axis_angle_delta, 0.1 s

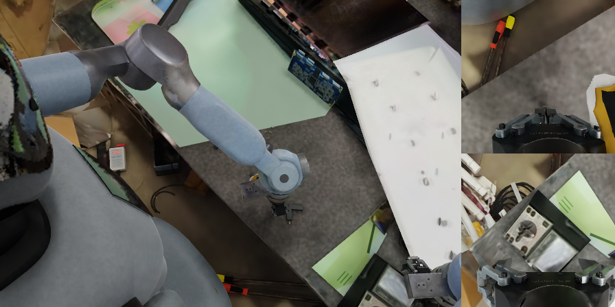R 459 -420 141, 0 0 -100, 62 78 0, 103. L 410 -60 11, 6 -4 -100, 47 88 0, 4. Camera 105 -222 1100, 27 31 -91, 76 -65 0

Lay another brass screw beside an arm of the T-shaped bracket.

right position: 0.0 0.0 0.0; rotation: -0.44 0.12 -0.89 0.1; gripper: 10.3
left position: 0.1 -0.1 -0.1; rotation: -0.51 -0.47 -0.72 0.2; gripper: 0.0
